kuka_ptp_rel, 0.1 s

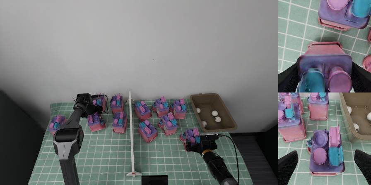R joints -2 54 -12 -22 1 16, 253 -308 131, 78 -5 -62, 1 -100 9, 99. L joints 2 123 -100 -1 63 -10, 465 316 89, 14 5 -99, 23 -97 -1, 76. Camera -66 22 919, 66 -2 -75, -3 -100 -1

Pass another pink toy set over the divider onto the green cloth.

R: PTP_REL {A1 5.94, A2 0.39, A3 -3.21, A4 -4.45, A5 3.56, A6 3.22}
L: PTP_REL {A1 -1.14, A2 -3.61, A3 0.89, A4 -0.24, A5 -0.14, A6 -4.91}
L: GRIP(60.1)
